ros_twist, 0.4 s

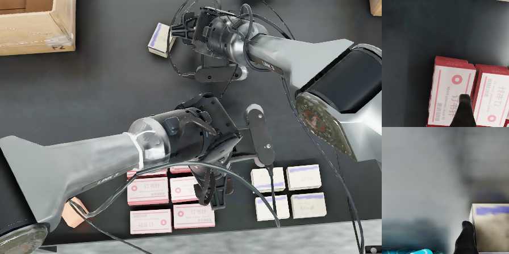R 458 -22 29, 53 0 -85, 0 100 -1, 53. L 170 -5 92, 0 0 -100, -99 -16 0, 54. Camera -3 -1 853, 31 3 -95, -3 -100 -4

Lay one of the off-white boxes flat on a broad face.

right_twist: {linear: {x: 0.000, y: -0.002, z: -0.001}, angular: {x: 0.00, y: 0.00, z: 0.00}}
right_gripper: {position: 0.045}
left_twist: {linear: {x: 0.012, y: 0.018, z: 0.001}, angular: {x: 0.00, y: 0.00, z: 0.02}}
left_gripper: {position: 0.054}
